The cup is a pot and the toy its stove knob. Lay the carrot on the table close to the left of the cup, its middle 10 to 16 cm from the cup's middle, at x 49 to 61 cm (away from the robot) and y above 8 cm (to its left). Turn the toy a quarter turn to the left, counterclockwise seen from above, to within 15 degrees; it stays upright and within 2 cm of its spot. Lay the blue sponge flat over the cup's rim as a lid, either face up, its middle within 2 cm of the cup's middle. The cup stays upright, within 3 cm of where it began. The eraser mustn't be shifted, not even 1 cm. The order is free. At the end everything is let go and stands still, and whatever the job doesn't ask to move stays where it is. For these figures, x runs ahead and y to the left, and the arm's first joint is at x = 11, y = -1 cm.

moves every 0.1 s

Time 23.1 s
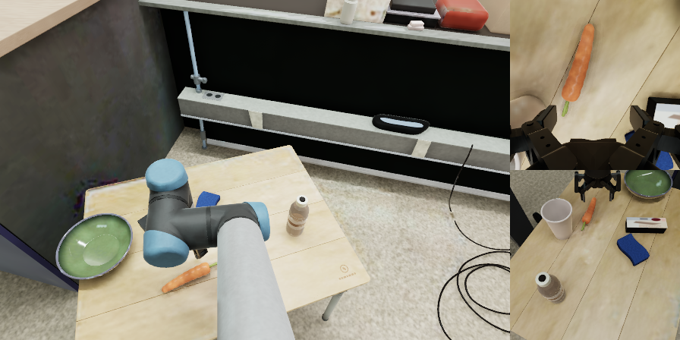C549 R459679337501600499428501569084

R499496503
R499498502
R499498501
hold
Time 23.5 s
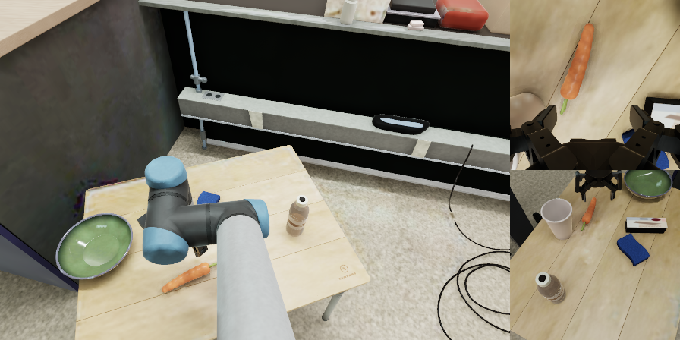C549 R459678338501600499426501568084

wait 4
R500501505500498500500
R501504520500493500500
R501508542500486500500
R503515565500478500500
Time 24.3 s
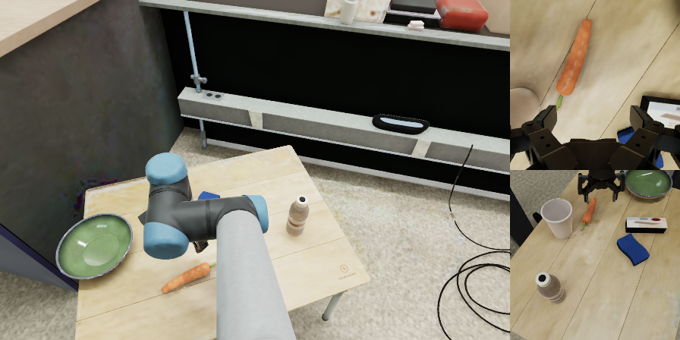C549 R459678341501600499424501565084

R505522586500471500500
R507530599501466501500
R509537603501464501500
R510541599500464501500
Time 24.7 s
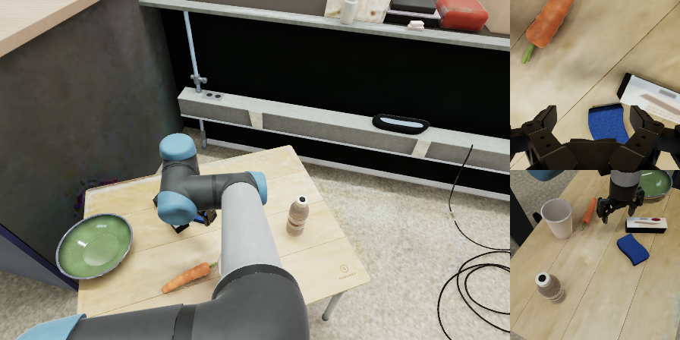C549 R460685364500600500409500541084

R510540586500468500500
R509533565500475500500
R507523543500484500500
R505514525500491500500
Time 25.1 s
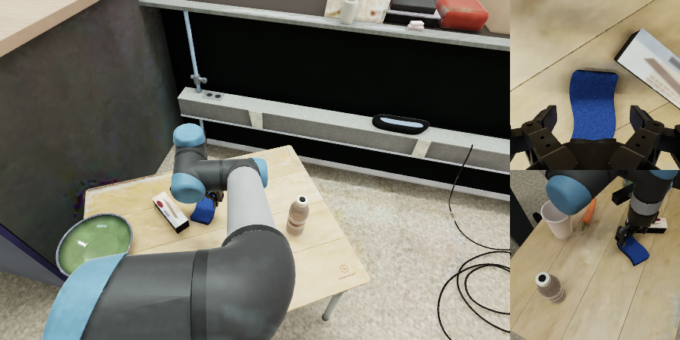C549 R461692381500600500402500520084

R504508513500495500500
R503504506
R503503503
R502502502
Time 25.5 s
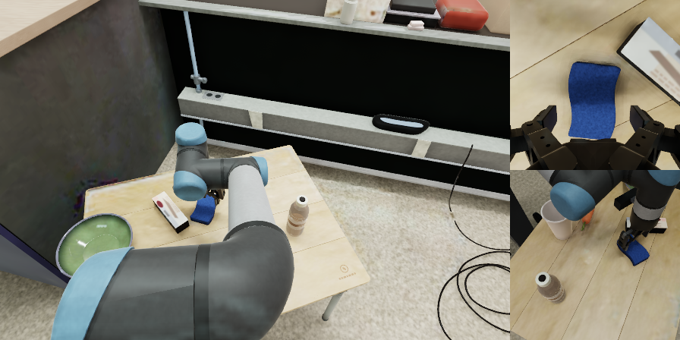C549 R462694384500600500401500517084

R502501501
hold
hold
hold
